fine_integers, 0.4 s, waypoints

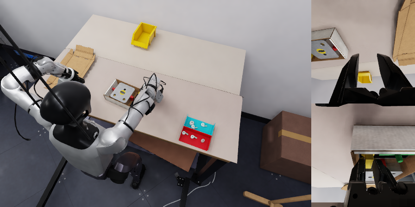R 362 -66 44, 2 49 -87, -100 7 1, 12. L 270 224 134, 40 -10 -91, 24 97 -1, 31. Camera -145 -360 937, 46 19 -86, 38 -92 0
36152,-6620,4417,-18646,19972,5029,1197,26950,22367,13419,3251,27008,-805,3105

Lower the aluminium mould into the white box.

36209,-6517,4243,-18708,19926,5023,0,26960,22357,13446,3251,26999,-808,3164
